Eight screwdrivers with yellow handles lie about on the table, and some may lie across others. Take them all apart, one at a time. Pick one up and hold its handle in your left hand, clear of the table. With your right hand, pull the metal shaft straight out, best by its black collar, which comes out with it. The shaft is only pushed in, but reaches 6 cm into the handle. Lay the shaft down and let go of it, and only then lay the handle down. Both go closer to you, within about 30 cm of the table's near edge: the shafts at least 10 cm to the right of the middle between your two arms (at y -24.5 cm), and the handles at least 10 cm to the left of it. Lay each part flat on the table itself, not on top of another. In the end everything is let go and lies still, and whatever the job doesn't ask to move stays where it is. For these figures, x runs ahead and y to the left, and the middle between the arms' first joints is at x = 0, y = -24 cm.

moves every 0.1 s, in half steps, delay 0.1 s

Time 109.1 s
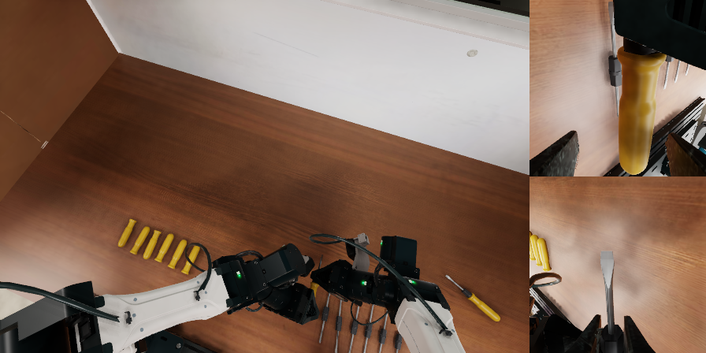C566 R529670265433571524566571473013 L525671246563572471567430473056

L514486514506496498500
L511488513506498498500
L507492508
L504496505
hold
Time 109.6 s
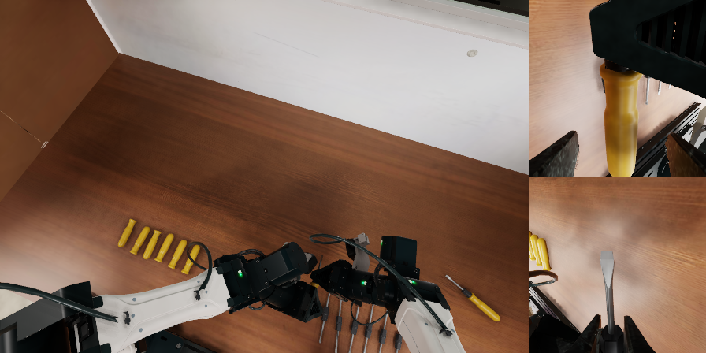C566 R529670265433571524566571473013 L527669248565572474566430473056

hold
hold
hold
L499502498500500500460
L499500498500500500460
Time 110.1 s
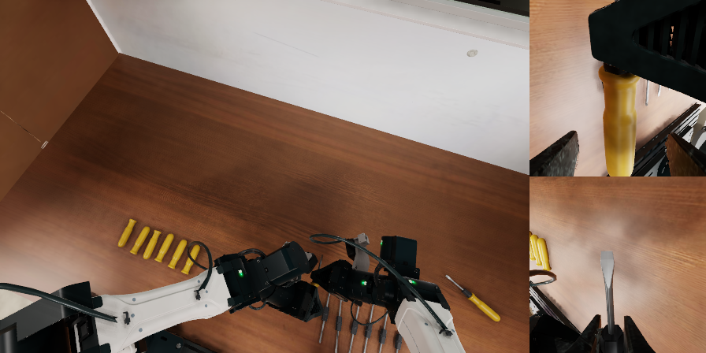C566 R529670265433571524566571473013 L527669248564572474566430473046

L499500498500500500465
L499500498499500498482
L500500500499500498484
L499500498500500500484
L499500498500500500484
R502500506
R504500511
R515500537
R525500563
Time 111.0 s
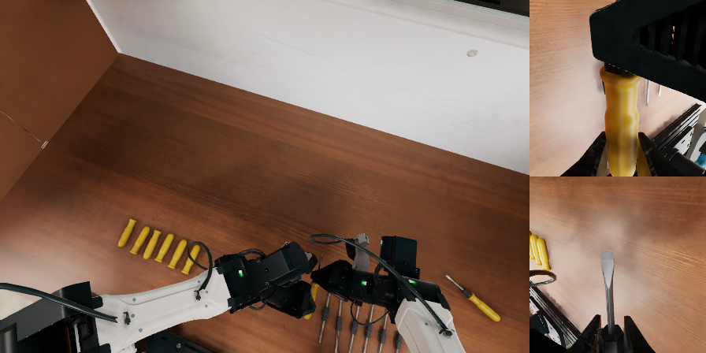C566 R529670265434571523566570473013 L527669248565572474567431473017

R536502591
R544502605 L497500493
R535506583 L496500495
R525510563 L497500497
R520510529499498498490 L497502497
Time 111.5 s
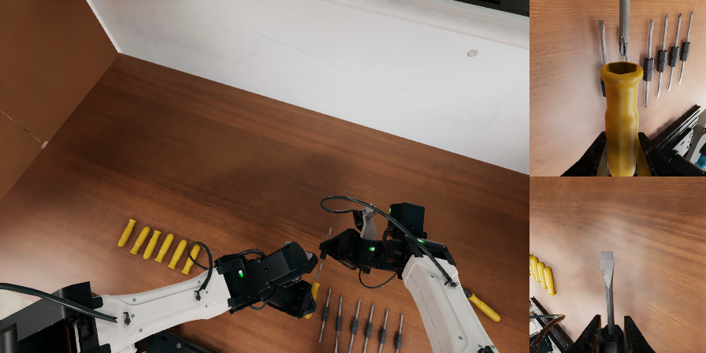C566 R536669282434571524566570474013 L527669248565572475566430472017

R521512505499500496490
R547512462491500482490
R575514430486500471490
R607510396486498454490
R624508372487496445490
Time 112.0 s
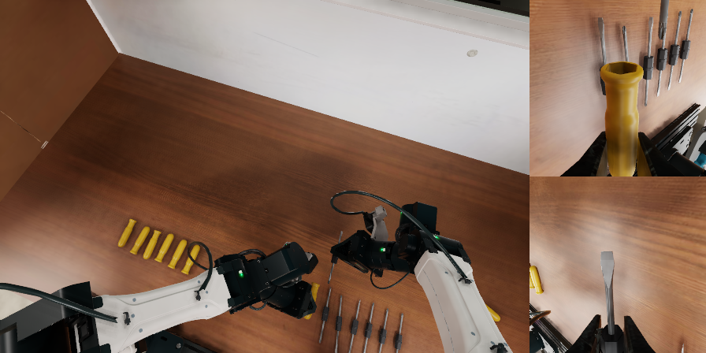C566 R544670277440578520571563469013 L527669248565572474566430473017

R632514356482494438490 L496502501
R637522350479492435490 L496502501
R637540345474490435490 L480502508502500506490
R636554343473490436490 L462502513504500511490
R619578354472490444490 L433496526510500520490
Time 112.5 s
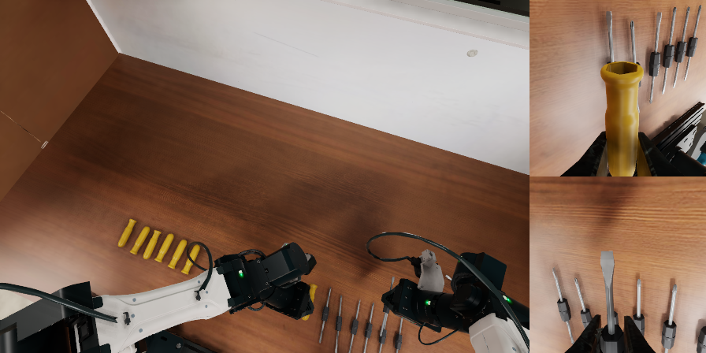C566 R571671250473595513588530463013 L525670247561574473569433473017

R604592371472490451490 L414488544518500523490
R564590406475490469490 L403486560525500525490
R532580434478490483490 L402486567529502525490
R508558460483492494490 L400490569532504528490
R494544468485496500490 L399490572533506530490
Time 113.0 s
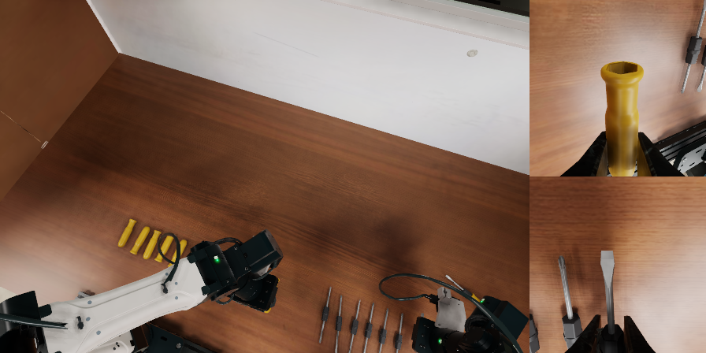C566 R589685233499600505593502464013 L502671252541588475584453473017

R492530475488498503490 L398488574536506531490
R495524481490500502490 L400486578536506531490
R493522481491500504490 L398494579536506531490
R493522483493502503490 L394504580535508534490
R493518483493502503514 L397532572533508534490
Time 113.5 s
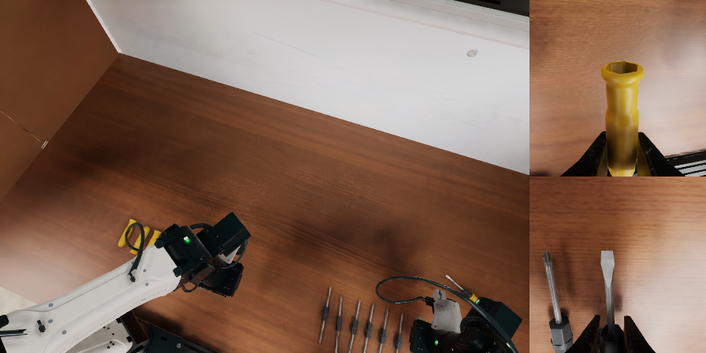C566 R589687232500600503594501466013 L480671262519597486592477469017

R491516482493502503513 L397560560529508536490
R492480484493500503510 L417578541521508531490
R493448488493500503500 L443582531515506522490
R518422508499490498500 L465564520508506516490
R551408538509478490500 L474544510505504513490
